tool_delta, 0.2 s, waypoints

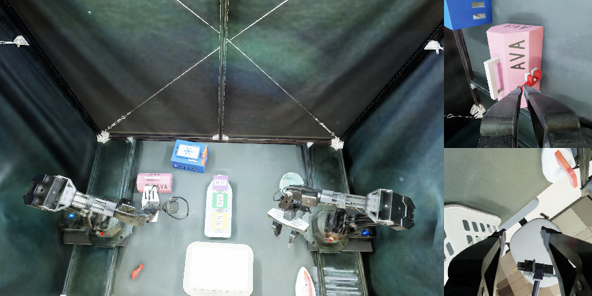R 261 1104 135, 0 75 -66, 74 -45 -50, 39. L -265 1155 339, 0 77 64, -1 64 -77, 0. Camera 1255, 2 90 43, 100 -2 0

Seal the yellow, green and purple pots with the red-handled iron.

R497531526505516485501 L500500500500500500500
